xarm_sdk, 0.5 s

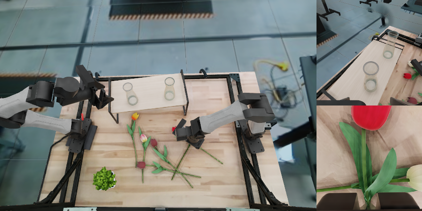R -61 -190 12, 1 0 -100, 82 -57 0, 3. L 93 236 331, 54 -69 -48, -79 -62 -1, 74. Camera -302 -28 1035, 43 5 -90, 1 -100 -5
right.set_servo_cartesian([-61.4, -190.4, 12.1, 179.8, -0.4, 55.4])
right.set_gripper_position(30)
left.set_servo_cartesian([92.7, 236.1, 330.6, -179.4, -61.3, -52.5])
left.set_gripper_position(850)

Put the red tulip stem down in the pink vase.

right.set_servo_cartesian([-54.1, -174.4, 76.1, 181.0, -4.3, 56.4])
right.set_gripper_position(0)
left.set_gripper_position(845)
